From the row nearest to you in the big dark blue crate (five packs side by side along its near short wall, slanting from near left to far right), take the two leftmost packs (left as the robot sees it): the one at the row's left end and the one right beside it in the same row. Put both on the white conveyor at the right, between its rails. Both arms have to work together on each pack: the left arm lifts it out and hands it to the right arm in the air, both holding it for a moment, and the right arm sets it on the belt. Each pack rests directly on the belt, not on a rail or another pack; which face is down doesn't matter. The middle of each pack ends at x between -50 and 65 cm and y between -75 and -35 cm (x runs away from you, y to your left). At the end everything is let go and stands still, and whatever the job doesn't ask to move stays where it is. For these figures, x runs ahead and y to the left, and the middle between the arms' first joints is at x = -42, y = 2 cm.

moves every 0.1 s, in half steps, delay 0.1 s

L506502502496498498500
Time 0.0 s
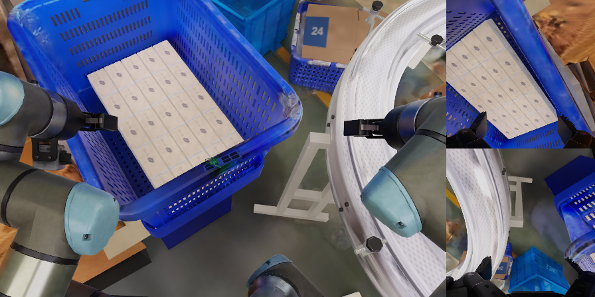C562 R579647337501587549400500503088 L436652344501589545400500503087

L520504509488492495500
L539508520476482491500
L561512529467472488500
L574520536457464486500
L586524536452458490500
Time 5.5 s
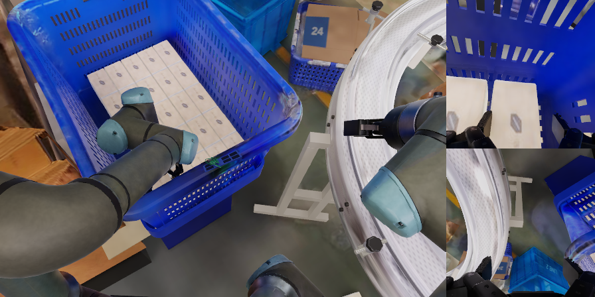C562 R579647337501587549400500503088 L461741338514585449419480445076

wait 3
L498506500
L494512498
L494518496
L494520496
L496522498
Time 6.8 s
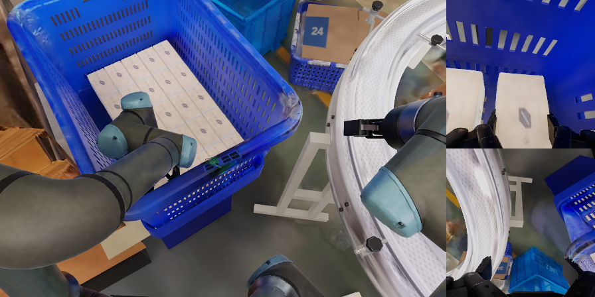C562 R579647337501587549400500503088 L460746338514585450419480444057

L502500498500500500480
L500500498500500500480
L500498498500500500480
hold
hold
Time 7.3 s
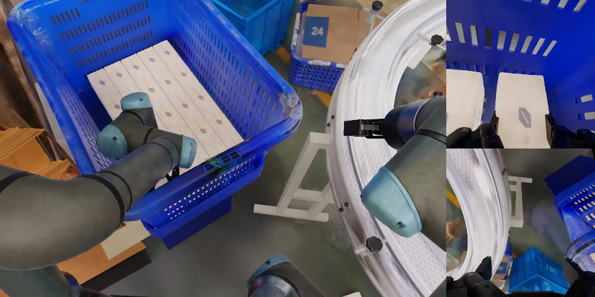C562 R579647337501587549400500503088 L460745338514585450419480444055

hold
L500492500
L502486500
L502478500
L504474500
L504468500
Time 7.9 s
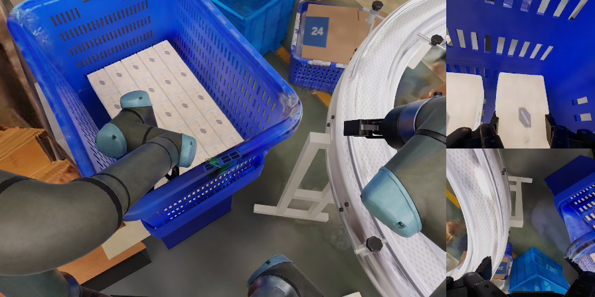C562 R579647337501587549400500503088 L460743337514585450419480444055

L504466500
L502468500
L502470498
L504468498
L504466500
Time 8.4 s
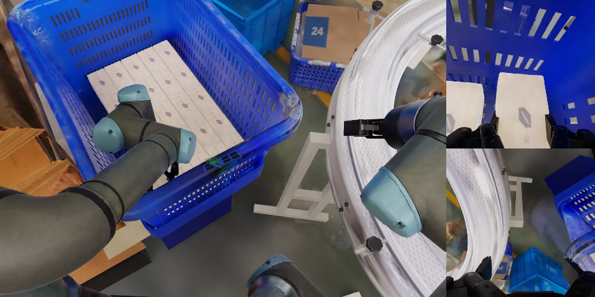C562 R579647337501587549400500503088 L461735337514585450419480444055

L504466500
L504466500
L504466500
L504466500
L504466498
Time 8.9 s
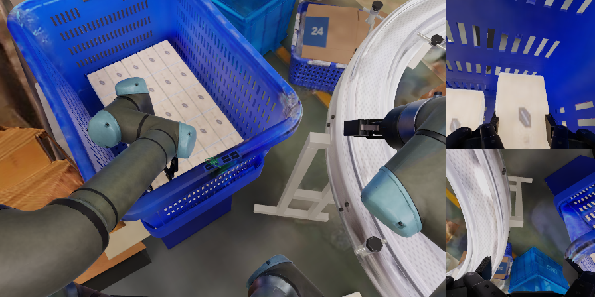C562 R579647337501587549400500503088 L461728336514585450419480444055

L504466498
L502478500
L502490502
hold
hold
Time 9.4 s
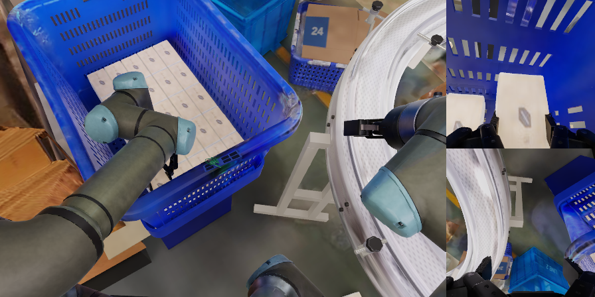C562 R579647337501587549400500503088 L462724336514585450419480444054

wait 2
L506492506
L523474521498496496490
L548446544498490494490
L573416564497484490490
L592388579495480490490
L606364583493476488490
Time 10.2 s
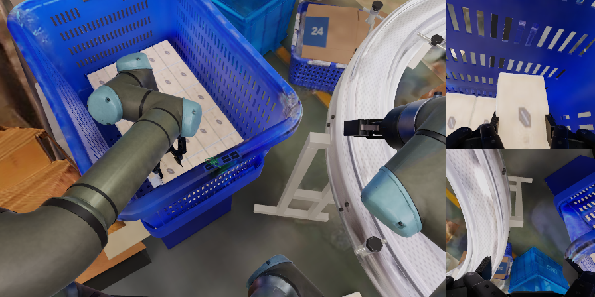C562 R579647337501587549400500503088 L471712345521584450423483439054

L616344584493474486490
L618328578491474484490
L619318568489476483490
L613314556487476483490
L604320541487476483490
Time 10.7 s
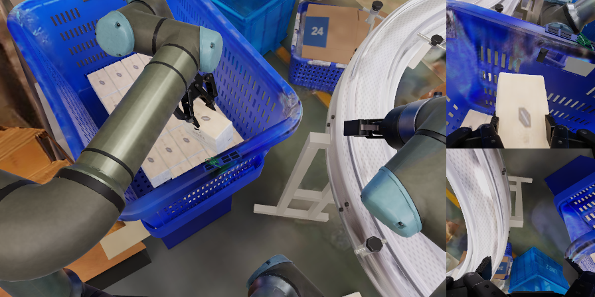C562 R579647337501587549400500503088 L498674362541577450434487426054

L593332531487478485490
L579350518487482487490
L564374509489486489490
L546406502490490492490
L526442501494494494490
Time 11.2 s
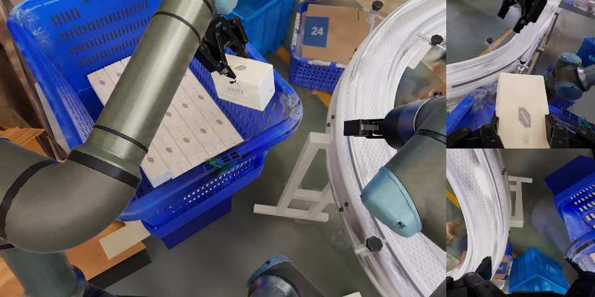C562 R579647337501587549400500503088 L516639368556567451445486418054

L512478501
L502496502
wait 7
R496500502500498500500
R486502509500488502500
R467504518502476506500
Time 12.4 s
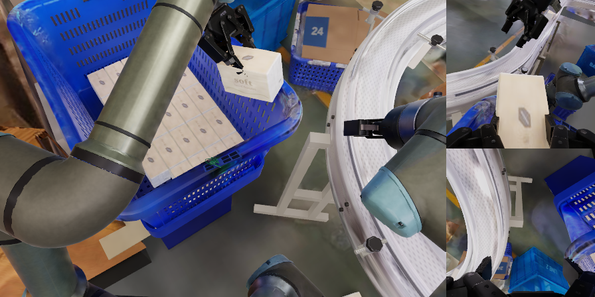C562 R578647338500587549400499501088 L519633368558564451446486417054

R451506528503464510500
R436504533505456512500
R426500538509448514500
R416494540513444515500
R410488542517442517500
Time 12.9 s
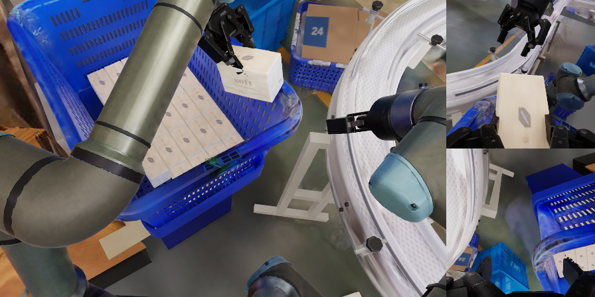C562 R566647344477584549405492470088 L519633368558564451446486417054

R408482539521442519500
R410476540525442521500
R416470538529446521500
R422466538531452520500
R430464535531460520500
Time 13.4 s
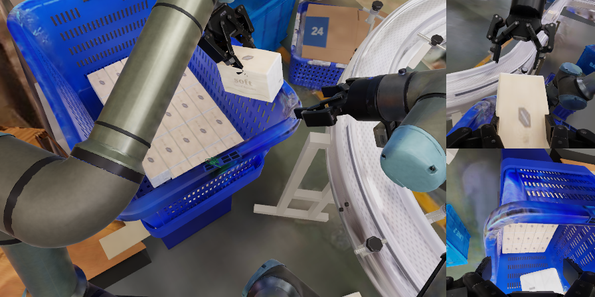C562 R546643353444568546429488430088 L519633368558564451446486417054

R440466533531466518500
R450468530527472515500
R463472524523480513500
R471476519517486511500
R483486511512492507500
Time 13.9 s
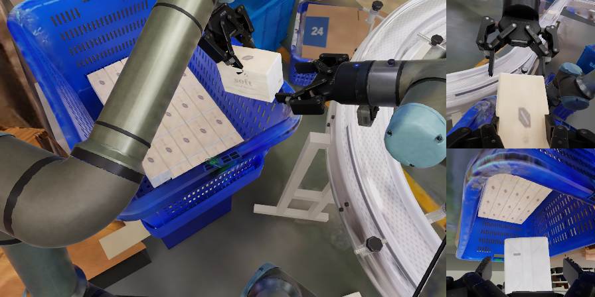C562 R534636360425550544448498414088 L519633368558564451446486417054

R492492506506496502500
hold
hold
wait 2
R492502504
R484506507
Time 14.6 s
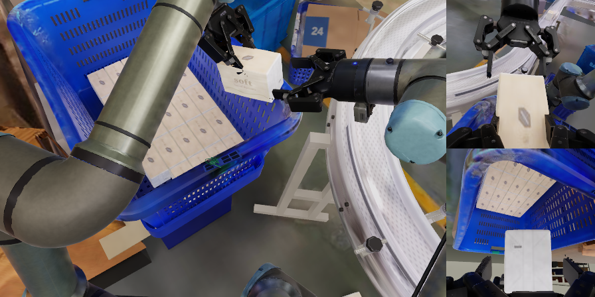C562 R532634361423547544451500413088 L519633368558564451446486417054

R480510509498500502500
R482508505
R486508505
R486510507
R488510507
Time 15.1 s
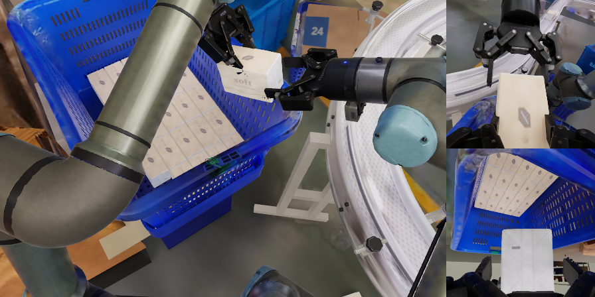C562 R528636363423547543451499413088 L519633368558564451446486417054

R488510505
R492508506
R492508506
R492508506
R492508504
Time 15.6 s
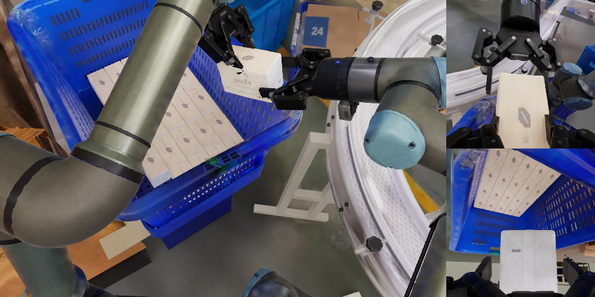C562 R526637364423547543451499413088 L519633368558564451446486417054

R494506504
R496506504
R494506504
R494506502
R496504502
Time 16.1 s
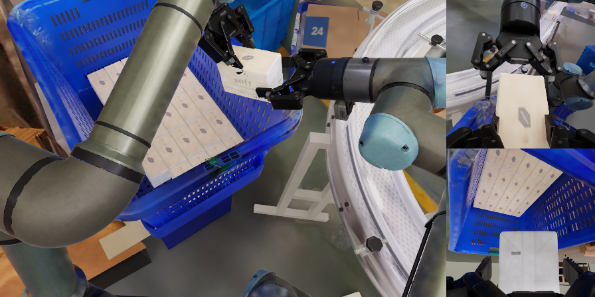C562 R525638365423547543451499413088 L519633368558564451446486417054

R498504502500500500483
R498504502500500500483
R496506502498500500484
R496506502
R496506504
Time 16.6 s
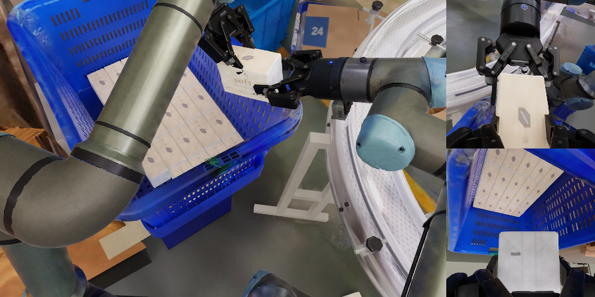C562 R524638365423547543451499413071 L519633368558564451446486417054

R496504504
R496506504500500500465
R496506502500500500465
R498506502500500500468
R498504500500500500480
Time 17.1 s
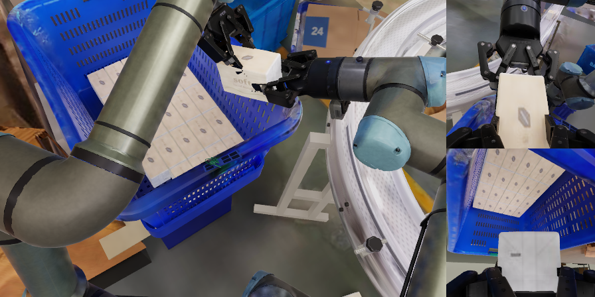C562 R523639366423547543451499413054 L518634368558565451446486417054

R498504500500500500484 L504498496
R498504500500500500484 L504498496
R498504500500500500484 L504498496
L504498496
L504498496
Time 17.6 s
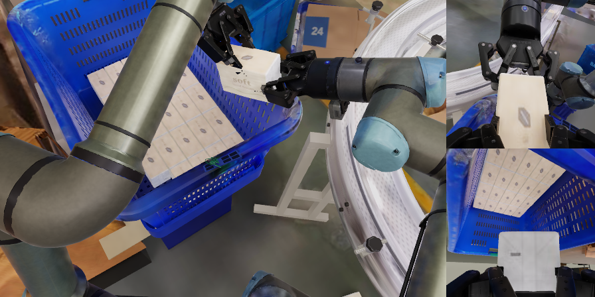C562 R523639366423547544450500413052 L518634368558565451446486417054

L504498496
L504498496
L504498496
L504498496
L504498496
L504498496
L504498496
L504498496
L502498496
L502498496500500500534
L502496496500500500534
L502496496500500500534
L500496498500500500524
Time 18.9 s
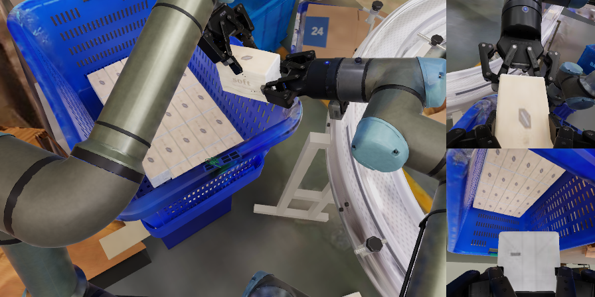C562 R523639366423547543451500413052 L519634368558565451446485417076

L500496498500500500511
L500494500
L496486502
L492478504
L490474507
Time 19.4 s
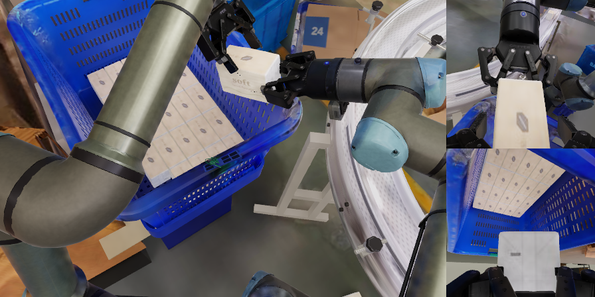C562 R523639366423547543451499413052 L518632368558565451446486417087

L490474507
L492478508
L490480507
L490478509
L490478509
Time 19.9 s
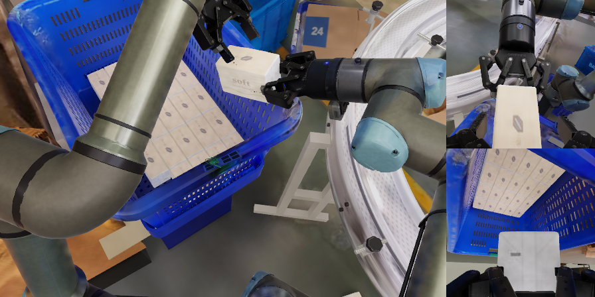C562 R523639366423547543451499413052 L516625369558565451446486417087

L494490506
L498500504
L500504502
hold
L500504502
L500504502
L500504502
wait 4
R518500507492504498490
R565502523477514489490
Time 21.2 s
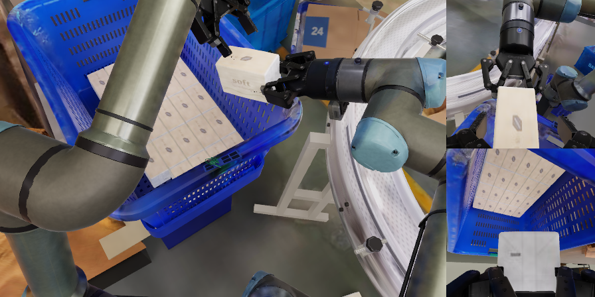C562 R523639366423547543450499413052 L515623370558565451446486417087

R630502539455530478490
R684502541441544469490
R707498528438550467490
R692494514445546469490
R634492503463534478490
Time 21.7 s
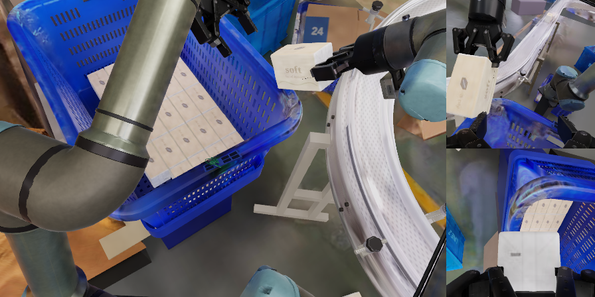C562 R556640373447576538427482434052 L515623370558565451446485417087

R564496499484516491490
R516498499
hold
hold
hold
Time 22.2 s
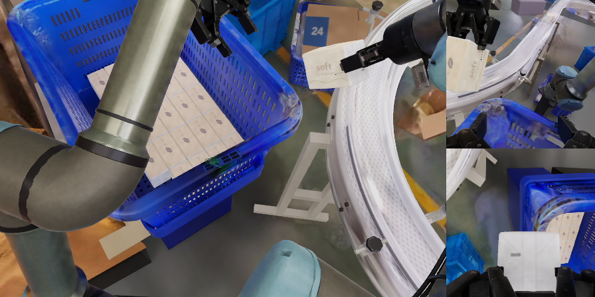C562 R568639373456583534419480444052 L515623370558565451446485417087

R508510500494502498490
R528532505484510495490
R557564513468520492490
R585594516455528488490
R605616517445536483490
R617628516441540477490
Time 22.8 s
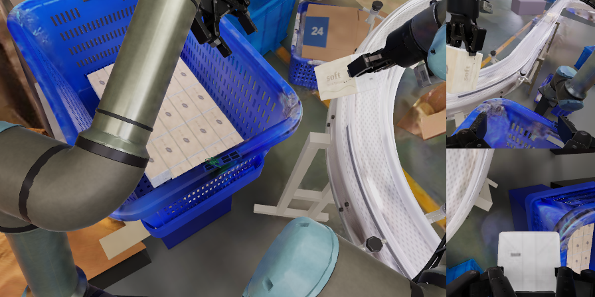C562 R580652375464591520412474461052 L515623370558565451446485417087

R623632516441542471490
R623628514444540467490
R614616512452538466490
R600596509460532466490
R576572508471524471490
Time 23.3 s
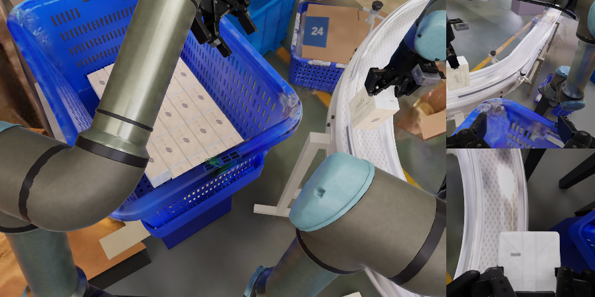C562 R606681378488598486401488500052 L515623370558565451446485417087

R548544506481514481490
R520520505492506492490
R506504502
hold
hold
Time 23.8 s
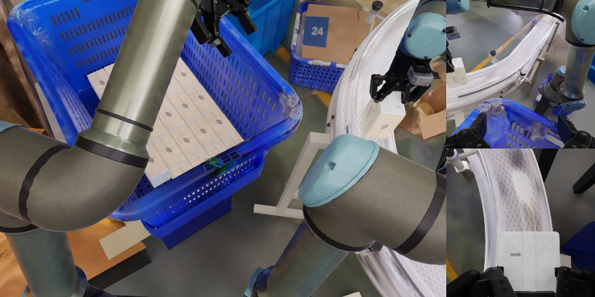C562 R614688378497597475400500510052 L515623370558565451446485417087

hold
R500512500
R500524502
R498534500
R500522500
R498522500
R500524500
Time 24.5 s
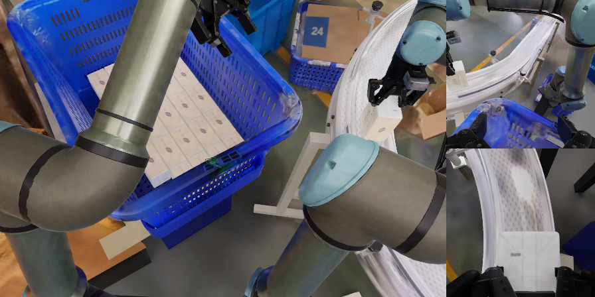C562 R614693379498597476400500510052 L515623370558565451446485417087

R500530500
R500528500
R500524500
R500522500
R500520500
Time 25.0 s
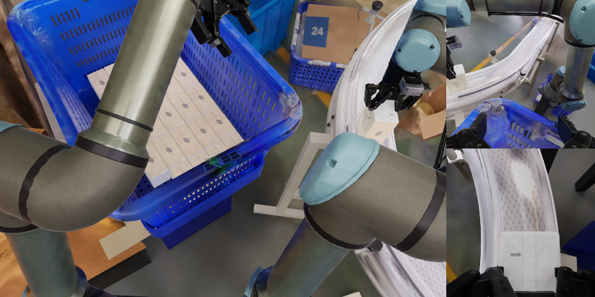C562 R614699379498597476400500510052 L515623370558565451446485417087

R500520498
R500518498
R500516498
R500514500
R500512500
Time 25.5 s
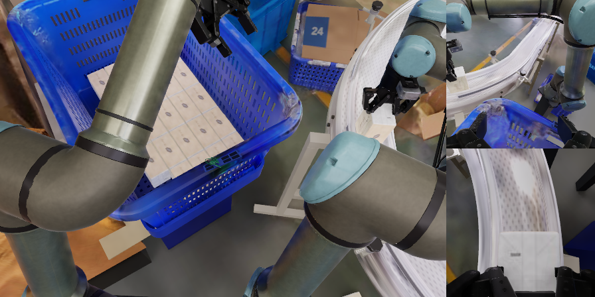C562 R614702379498597476400500510052 L515623370558565451446485417087

R500512500
R500512500
R500512498
R500510500
R500508498
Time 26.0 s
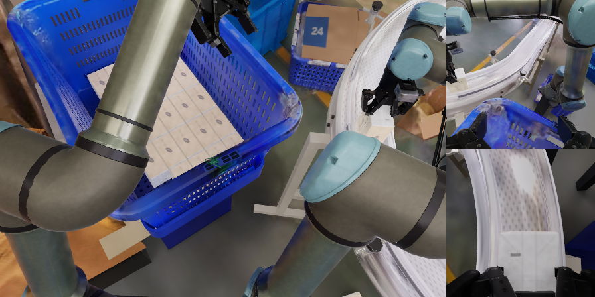C562 R614704379498597476400500510052 L515623370558565451446485417087

R500508500
R500508498
R500506500
R500508500
R500508500
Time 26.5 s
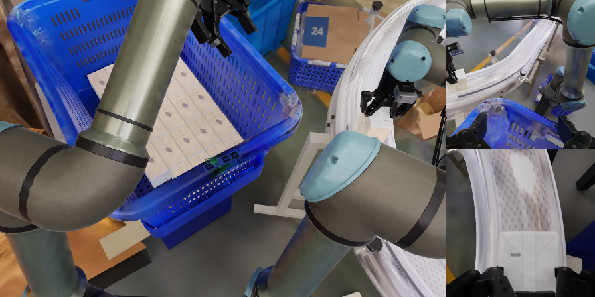C562 R614705379498597476400500510052 L515623370558565451446485417087

R500508500
R498508498
R500508500
R500508498
R500506500
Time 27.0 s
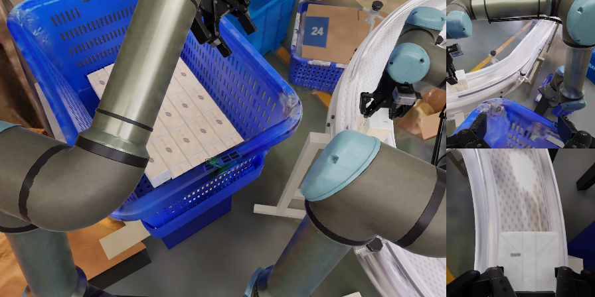C562 R614707379497597476400500510052 L515623370558565451446485417087

R500504500
hold
hold
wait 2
R500500500500500500537
R500500500500500500537
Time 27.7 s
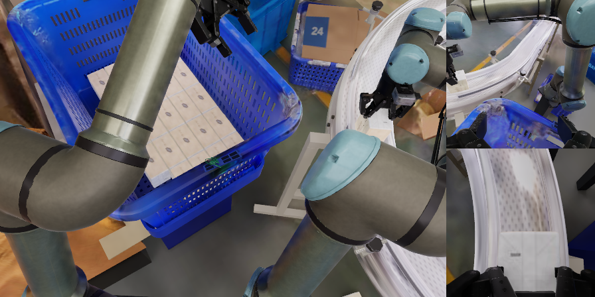C562 R614707379497597476400500510052 L515623370558565451446485417087

R500500500500500500537
R500500500500500500524
R500498500500500500510
R500496500
R500484500
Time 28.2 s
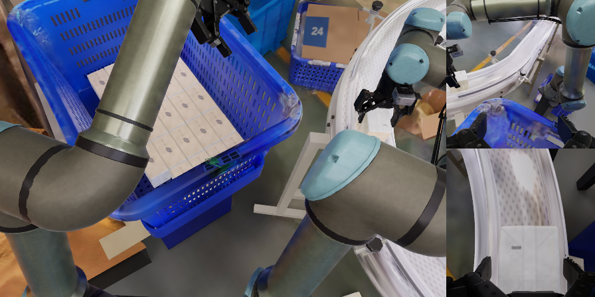C562 R614707379497597475400500510088 L515623370558565451446485417087

R500472500
R500474500
R500472500
R500470500
R500462500
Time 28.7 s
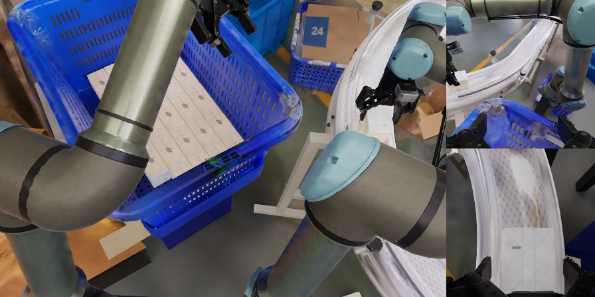C562 R614702379497597475400500510088 L515623370558565451446485417087

R500470500
R500470500
R500468500
R500462500
R500470500
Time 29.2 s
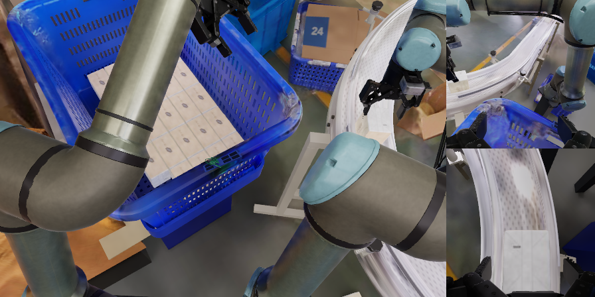C562 R614696378497597475400500510088 L515623370558565451446485417087

R500482500
R500492500
R500496500
R500496500
hold
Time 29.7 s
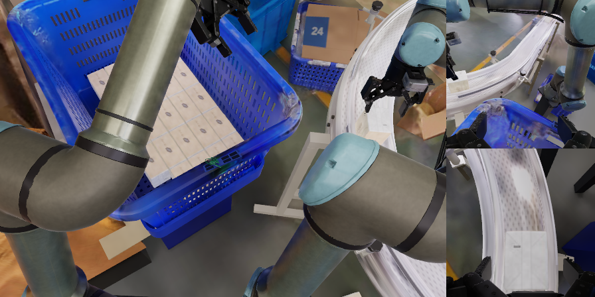C562 R614694378497597475400500510088 L515623370558565451446485417087

hold
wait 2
L498508502
L496530508502504502500
L489566513504508504500
L483602517508510508500
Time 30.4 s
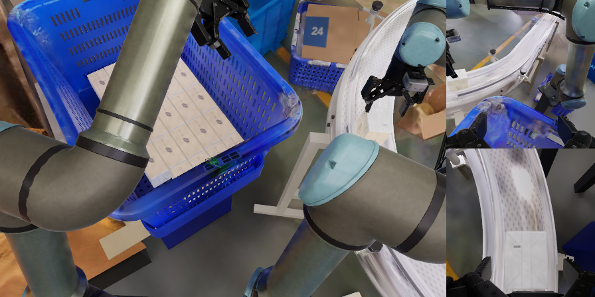C562 R614694378497597476400500510088 L515627371557565450445485418087

L475636519509512510500
L465656512511516511500
L458678506511520513500
L446696493511520515500
L437702481511522515500
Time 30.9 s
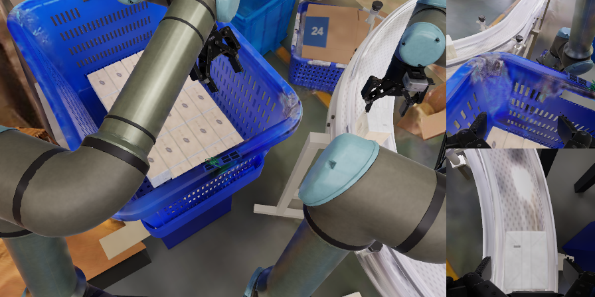C562 R614694379497597476400500510088 L508662374545573449437486424087

L430704464511522515500
L422700452511524513500
L419690440509522512500
L417674434507522512500
L419652430507520512500
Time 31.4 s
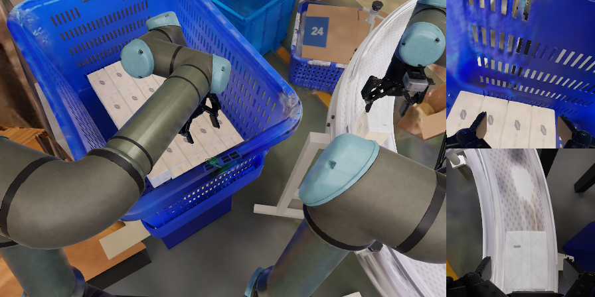C562 R614694379497597476400500510088 L491708364527581449426484435087

L425628430507518510500
L437602437506516508500
L452574452504512506500
L469544470502508504500
L487516487
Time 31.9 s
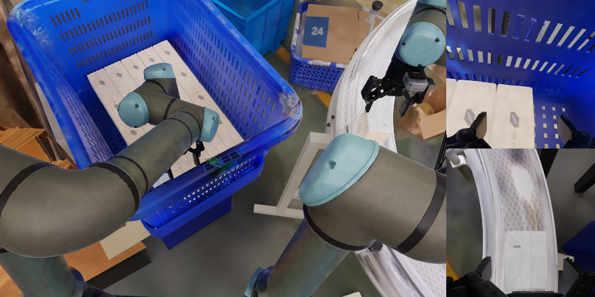C562 R614694379497597476400500510088 L476734350515585449420480444087

L498502498
hold
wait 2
L502504498
L502510496
L502514492
